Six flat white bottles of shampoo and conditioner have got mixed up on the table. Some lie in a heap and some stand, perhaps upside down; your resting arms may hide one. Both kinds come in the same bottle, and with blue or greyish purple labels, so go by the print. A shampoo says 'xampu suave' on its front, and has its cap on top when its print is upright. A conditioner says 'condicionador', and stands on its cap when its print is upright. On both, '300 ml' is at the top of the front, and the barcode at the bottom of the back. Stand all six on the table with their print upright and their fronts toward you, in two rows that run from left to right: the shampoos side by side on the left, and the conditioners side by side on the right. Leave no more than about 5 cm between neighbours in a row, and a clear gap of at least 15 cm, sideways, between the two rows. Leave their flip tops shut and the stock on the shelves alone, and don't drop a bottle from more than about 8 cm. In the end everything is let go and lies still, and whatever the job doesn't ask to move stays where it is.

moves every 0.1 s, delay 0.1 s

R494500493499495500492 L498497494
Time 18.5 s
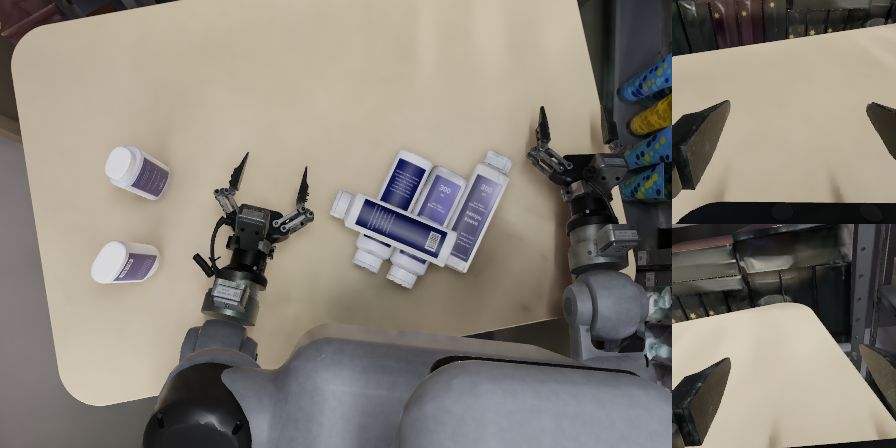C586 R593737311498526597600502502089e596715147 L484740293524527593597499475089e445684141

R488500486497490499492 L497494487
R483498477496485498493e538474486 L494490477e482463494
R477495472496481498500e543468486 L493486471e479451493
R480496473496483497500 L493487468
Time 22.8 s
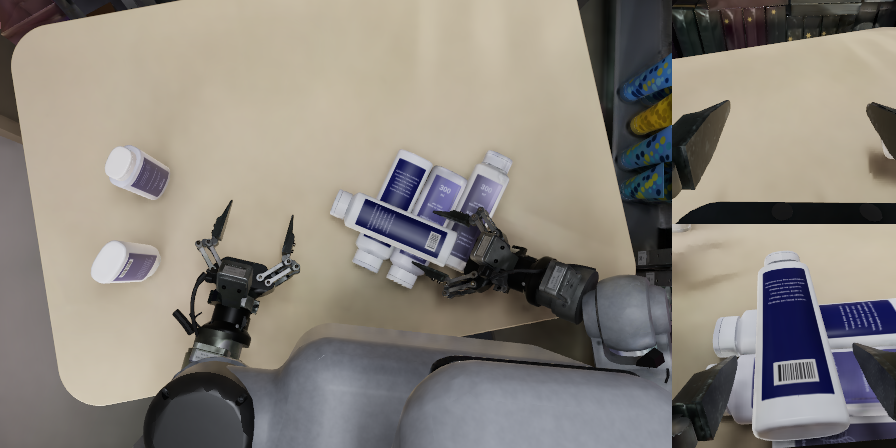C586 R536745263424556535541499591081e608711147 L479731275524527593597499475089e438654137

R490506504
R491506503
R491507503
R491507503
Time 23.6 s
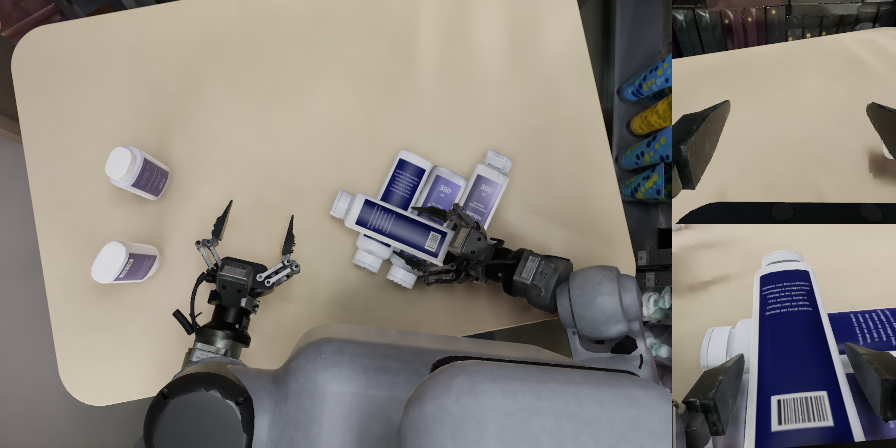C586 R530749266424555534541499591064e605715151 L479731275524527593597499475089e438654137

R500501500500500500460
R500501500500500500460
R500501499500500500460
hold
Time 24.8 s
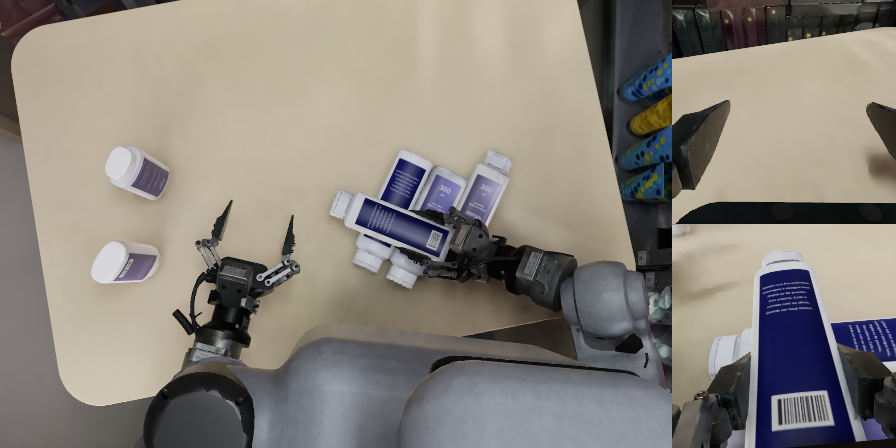C586 R529744267425557533539498592055e608718157 L479731275524527593597499475089e438654137

R483479541517484488490
R482485546518482486490
R481488544517482486490
R482489545517483485490
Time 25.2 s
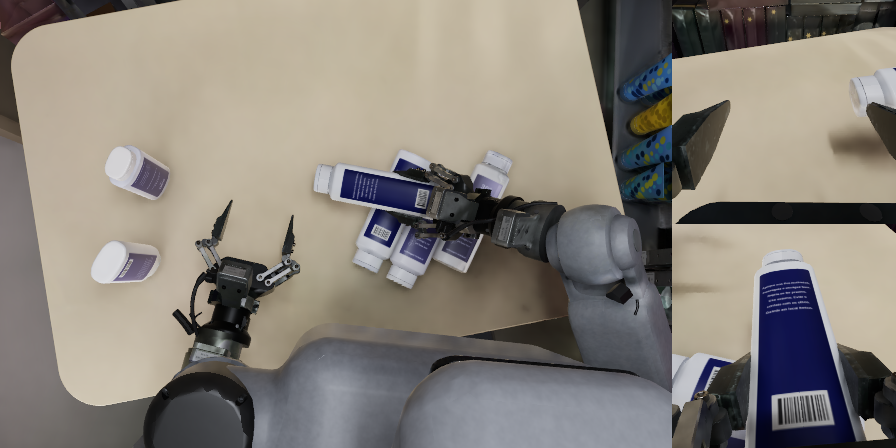C586 R524738282429564529516475595055e616727186 L479731275524527593597499475089e438654137

R482490544516484485490
R483489543516484485490
R484489543516484485490
R486488542515484484490e507471580
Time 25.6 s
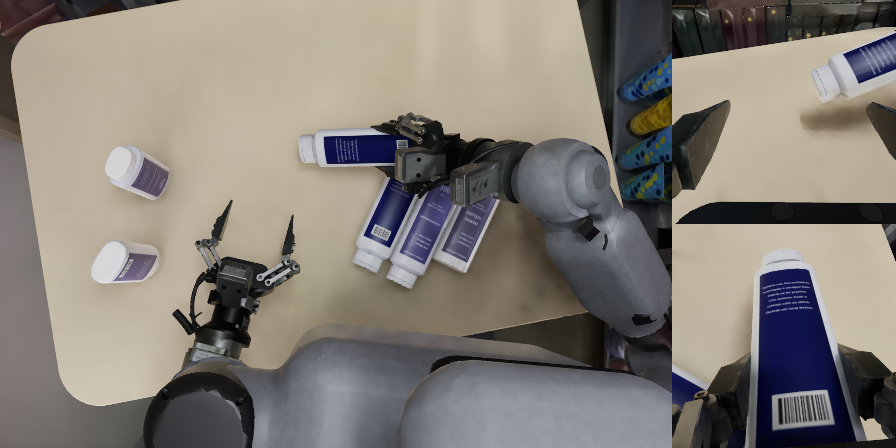C586 R518736298438573528487455588055e619726220 L479731275524527593597499475089e438654137

R488488540514485484490e508463578
R495488539514485482490
R498488537513485481490
R497485534512485482490e498454558
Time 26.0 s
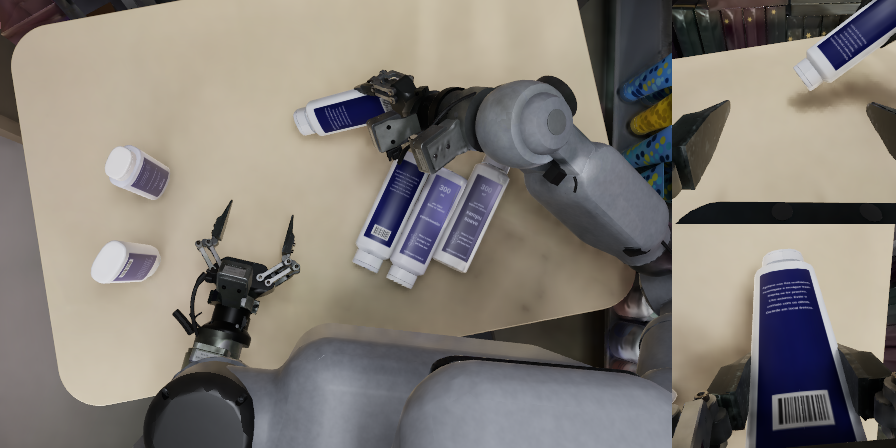C586 R514733312450582529456448573055e620714247 L479731275524527593597499475089e438654137

R500484533512485482490e501448554
R506485533512485481490
R507485532511486481490
R505485529511486481490e492450537
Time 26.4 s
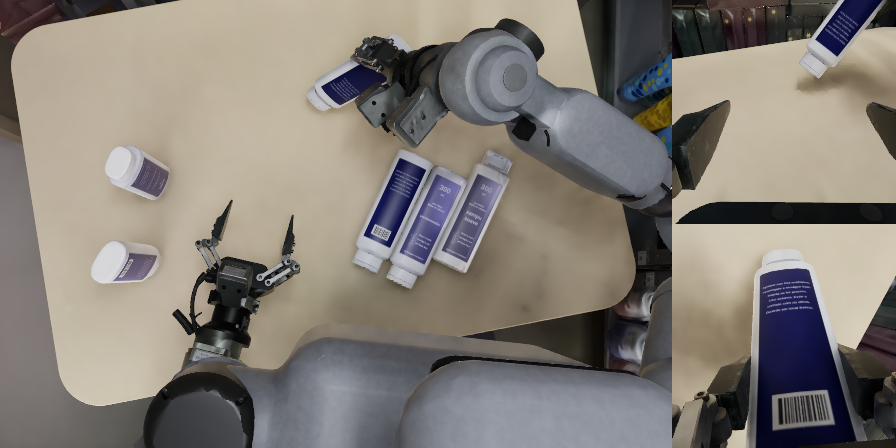C586 R515729324466589532429454553055e618697266 L479731275524527593597499475089e438654137

R505486528511487480490e495441536
R508487528511487480490
R508487526510487480490
R507490523509489482490e489450521
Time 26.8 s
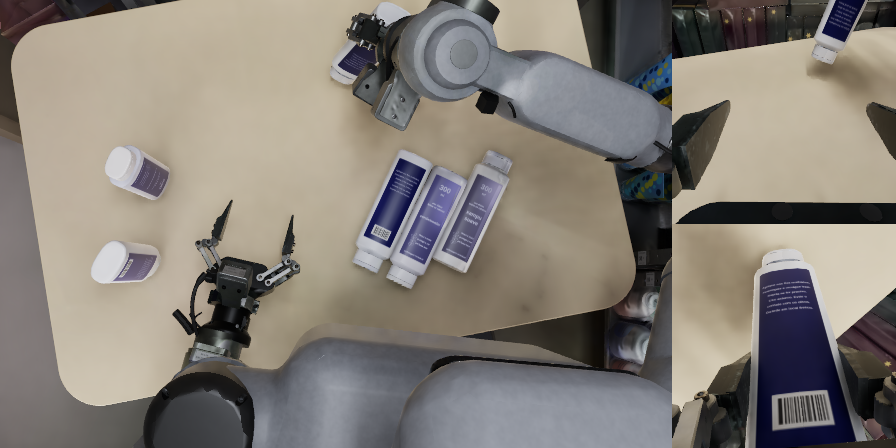C586 R517726333484591539410471532055e614679278 L479731275524527593597499475089e438654137

R507491522508490483490e487454517
R507493520507491484490
R506495517507493486490
R504502512506494489490e489471508
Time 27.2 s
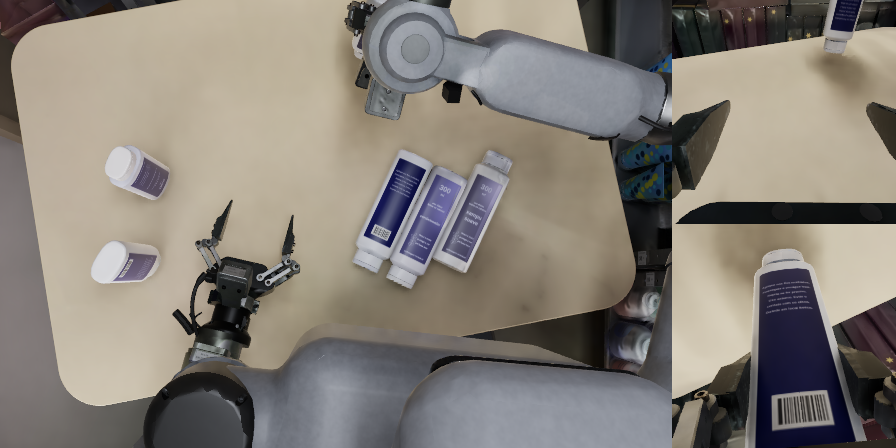C586 R520725340499589546402490517055e609664284 L479731275524527593597499475089e438654137

R502507509504495492490e491472506
R503511507503498495490
R502514505
R500513502e497486502
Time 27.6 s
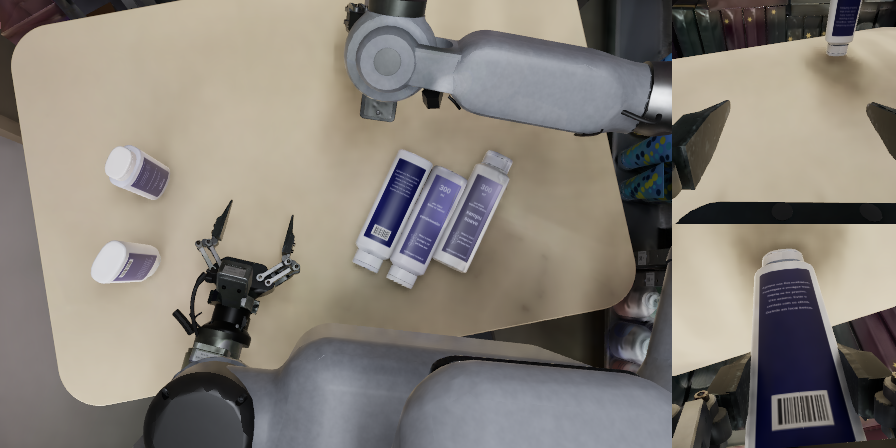C586 R521729343505586550401499512055e606657286 L479731275524527593597499475089e438654137

R500510501e496478503
R502500503
R502500502
hold
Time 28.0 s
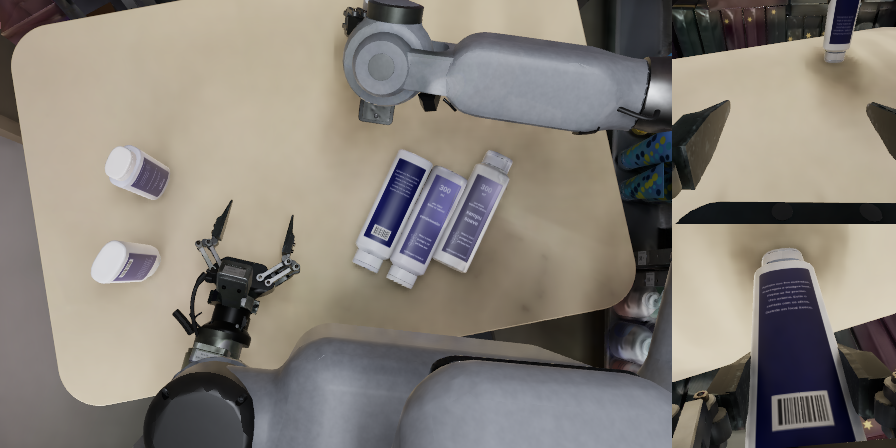C586 R520732343504586551401498512056e605653287 L479731275524527593597499475089e438654137

hold
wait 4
R501500500500500500519
R501500500500500500519
R501500500500500500516
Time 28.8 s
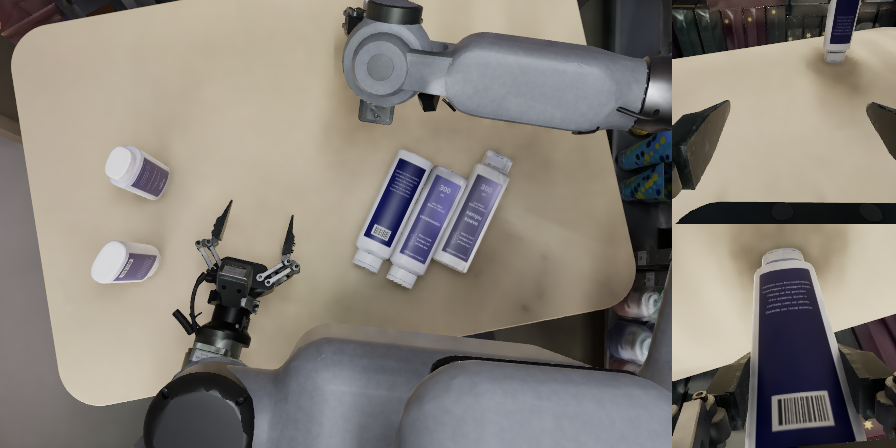C586 R521732343505586551401499511062e605653287 L479731275524527593597499475089e438654137

R500499500500500500506
hold
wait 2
R499490495
R499482490
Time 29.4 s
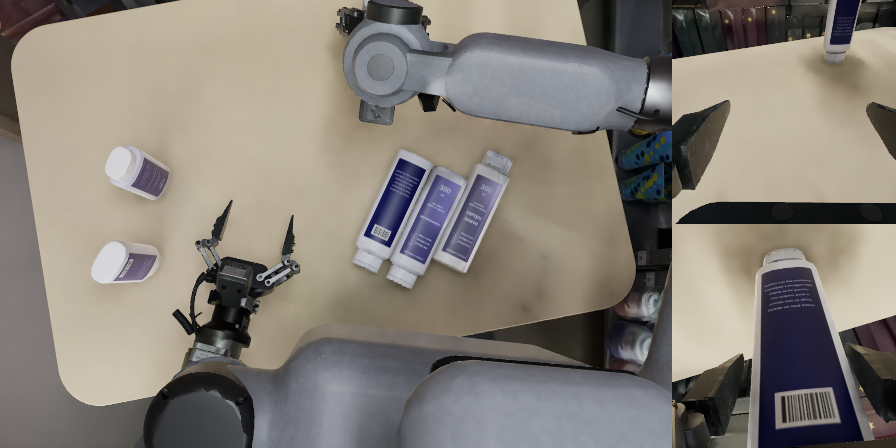C586 R521732343505586550401499512072e605651287 L479731275524527593597499475089e438654137

R496466483e501466499
R496456477e501456497
R493443492504490506500
R490441503505482512500
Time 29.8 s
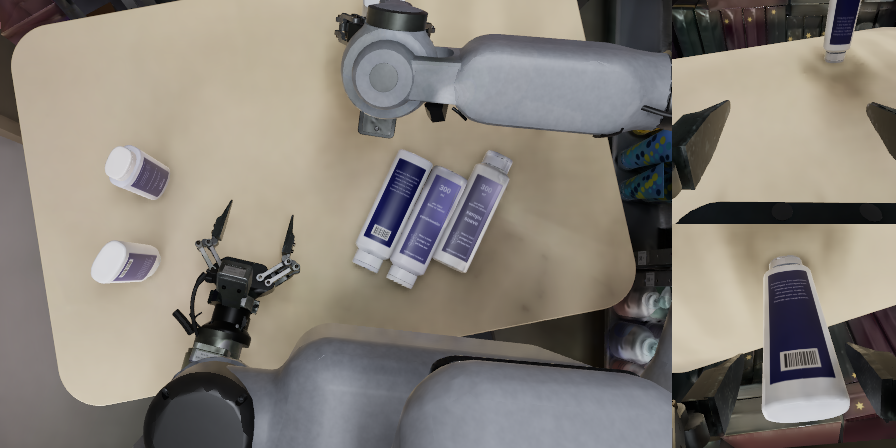C586 R520721336506587549401499512072e606642287 L479731275524527593597499475089e438654137

R488454521505480515500e545487479
R480469532504479515500e533500484
R482488538503481514488
R483500540502483515488
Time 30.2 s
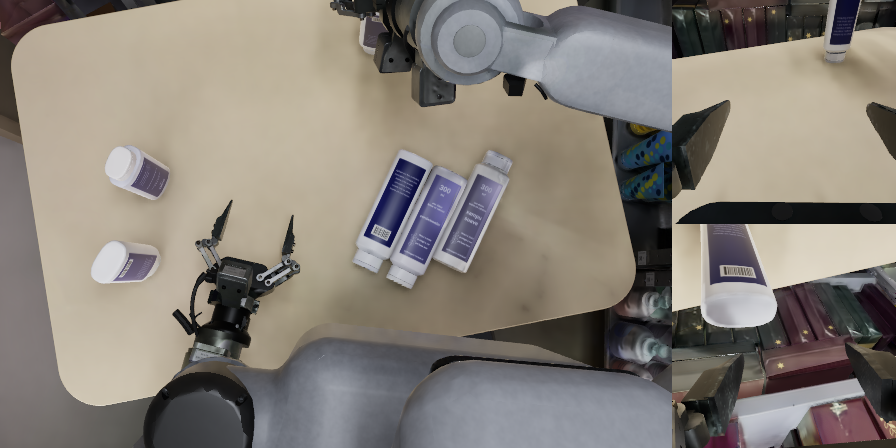C586 R512702342473581552404480481072e621637280 L479731275524527593597499475089e438654137

R487511534500486513491
R491513530499488512500
R493512525499488512500
R498512523499489511500
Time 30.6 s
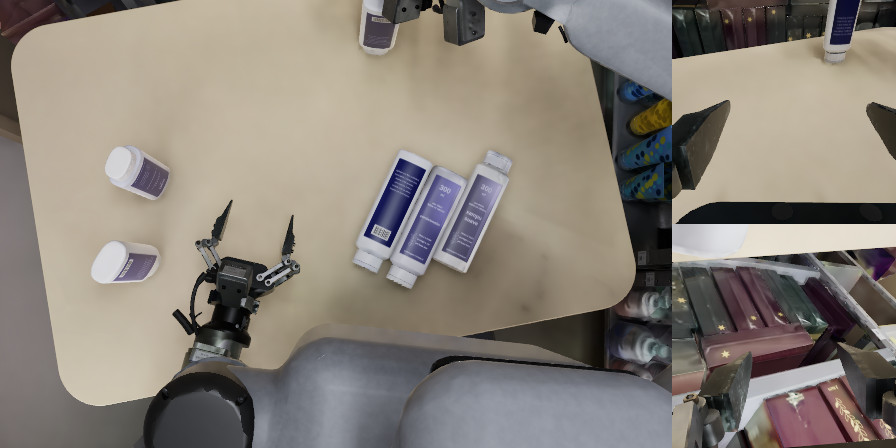C586 R504703357443570542419462455061e625647278 L479731275524527593597499475089e438654137

R502513520500490511500
R504513517500490512500e501507499
R509514512499491511500e501502500
R515515512500491509500
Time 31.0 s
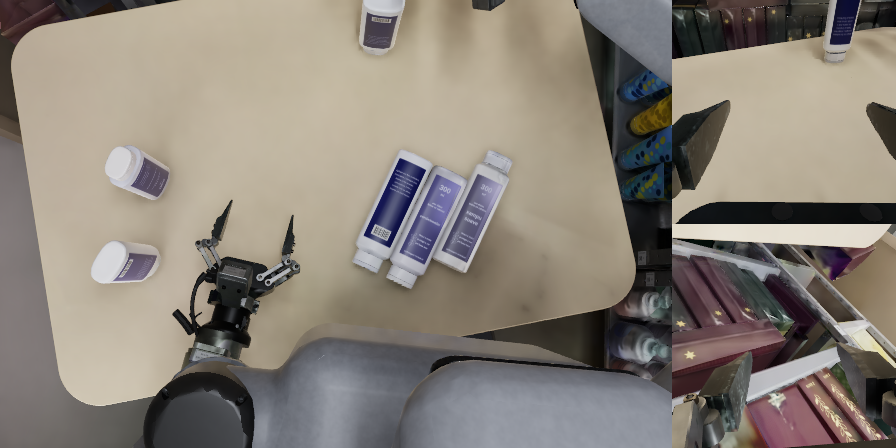C586 R503706363425558531437449442061e626653278 L479731275524527593597499475089e438654137

R516513508500490510500
R519518505499491511500
R522519502501491512500e498511500
R524520500502492512500e497513500
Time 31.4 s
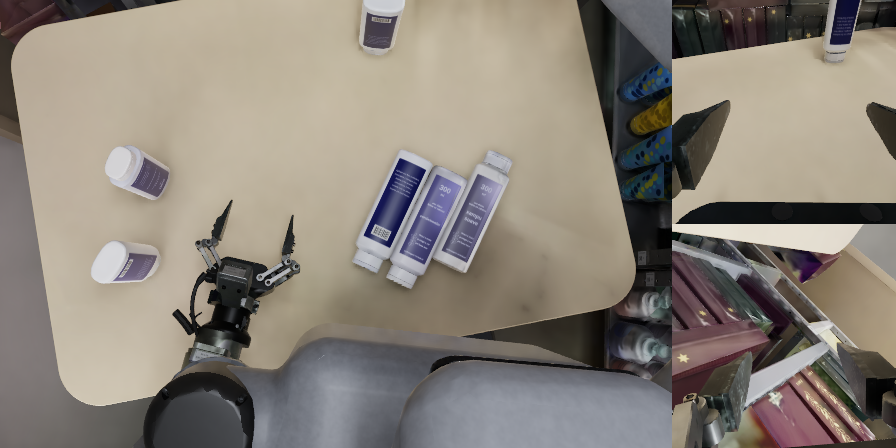C586 R509708365412543519456441432061e626657277 L479731275524527593597499475089e438654137

R533524497505492513500
R538525495509492516500
R543530493513494515500
R543531493516496515500
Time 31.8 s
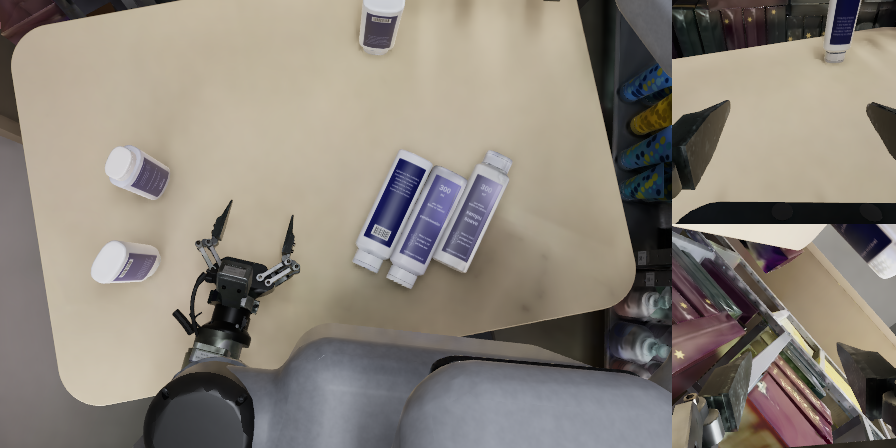C586 R522714362403521510479443420061e625666276 L479731275524527593597499475089e438654137

R535527486519497514500
R527527482520499512500
R513523473521500512500
R506522471521502511500
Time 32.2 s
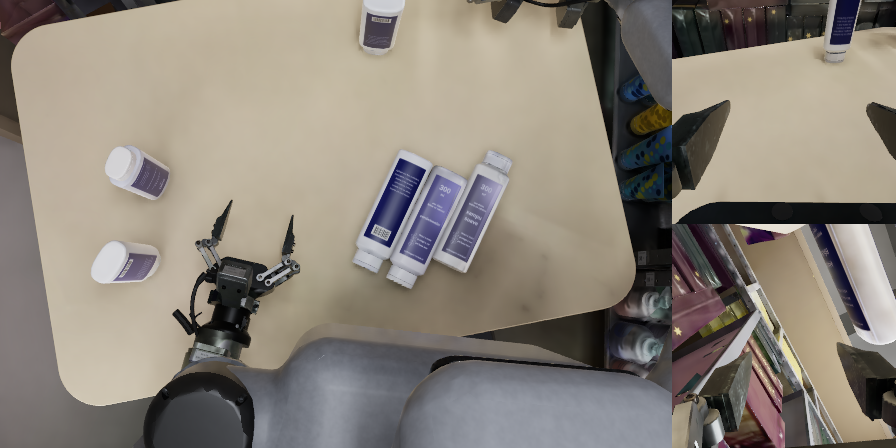C586 R535722356400498509492468406061e625681272 L479731275524527593597499475089e438654137

R498517467519502509500
R494512468517503507500
R493507472512503505500e515519475
R493505476508503503500e515518475
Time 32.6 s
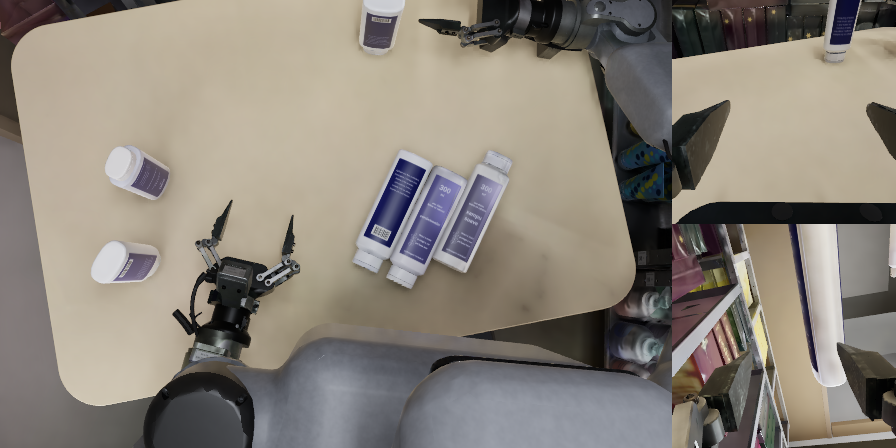C586 R535728345402485510491494401061e628690265 L479731275524527593597499475089e438654137

R497500488504503503500
R497502492
R498505494
R498506495
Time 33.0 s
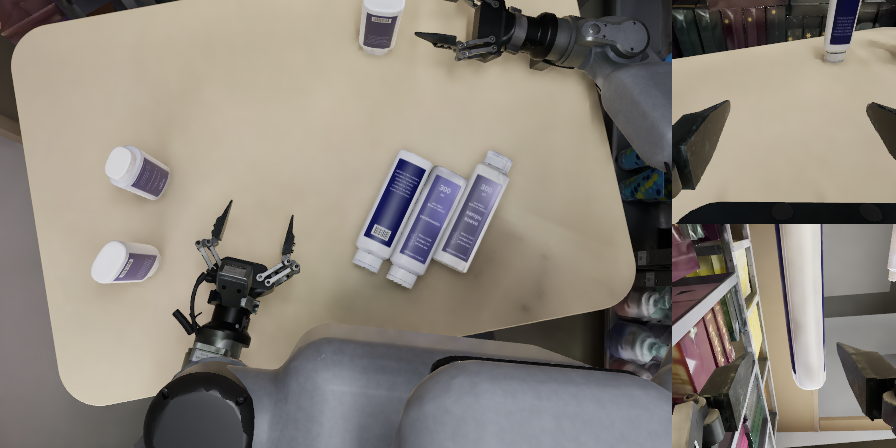C586 R534727341402482512487500401061e631693260 L479731275524527593597499475089e438654137

R498506495
R498506495
R498506496
R498506496
R498506496
R498506496
R498506496
R498506496
R498506496
R486507492499498499500
R474507488500496498500
R468505487500496499500
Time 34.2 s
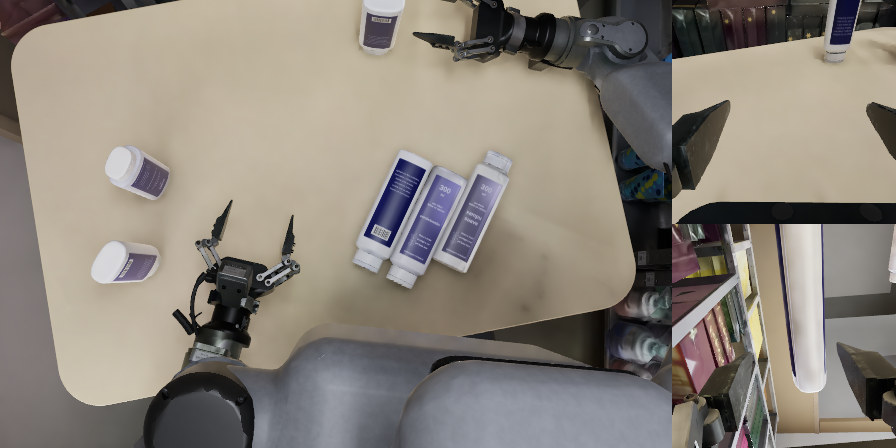C586 R532728341402483512487501401061e631693260 L479731275524527593597499475089e438654137

R500500500500500500500
R500500500
R504504500
R501502499
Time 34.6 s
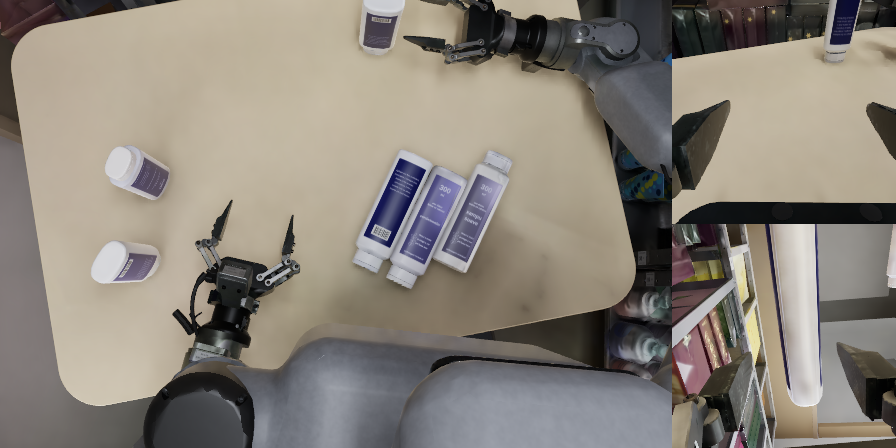C586 R530728340402483512488501401061e631693260 L479731275524527593597499475089e438654137

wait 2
R500502499
R500502499
R509503498
R518505497
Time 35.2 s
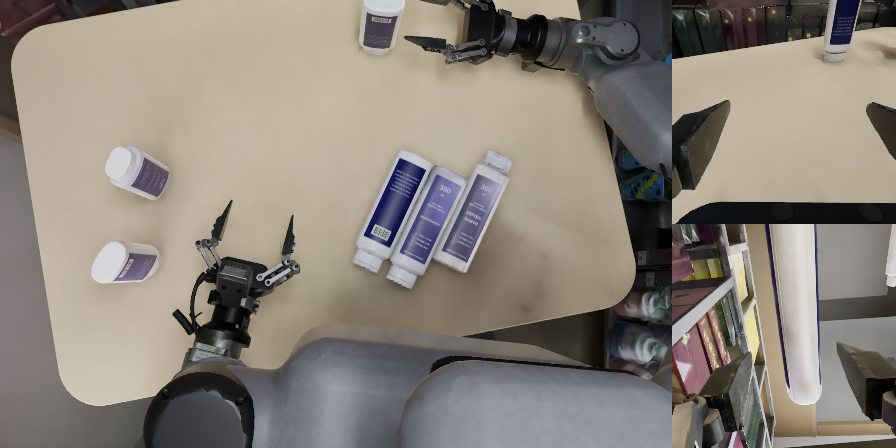C586 R531728340402483511488501401061e631693260 L479731275524527593597499475089e438654137

R519502513501498497500
R516500529502496494500e476503517
R500500500500500500500
R500500500500500500500
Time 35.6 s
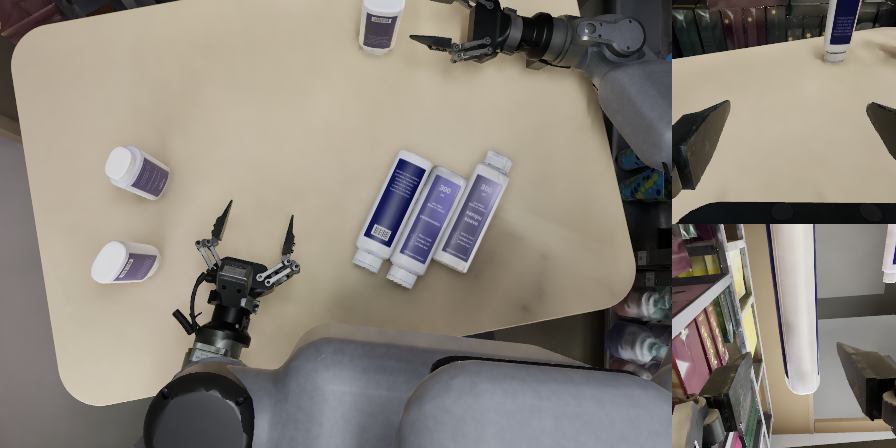C586 R532727339402482511489501401061e631693260 L479731275524527593597499475089e438654137

R502499508
R503497510
R502496507
R502499506
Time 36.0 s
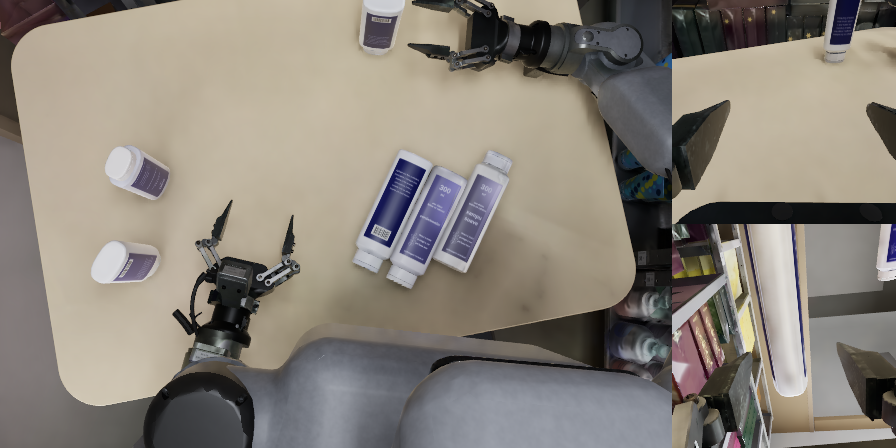C586 R532727337402482510490500401061e632693259 L479731275524527593597499475089e438654137

R500497504e500500500
R499497499
R500497501
R500497501
